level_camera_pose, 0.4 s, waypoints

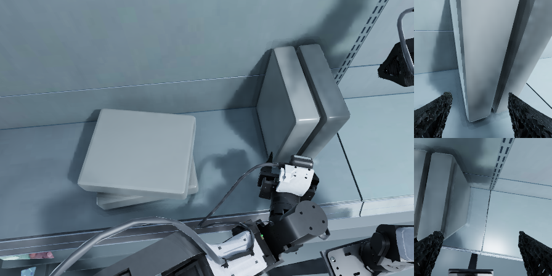R 349 364 330, -12 88 47, 97 1 25, 94. L 181 571 241, 22 18 96, 97 -5 -22, 71. Camera 677, 0 89 46, 100 0 0
R587591333488588547597501525094 L545643310522518596597495478071

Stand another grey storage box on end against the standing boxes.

L519636293514532594589537474072
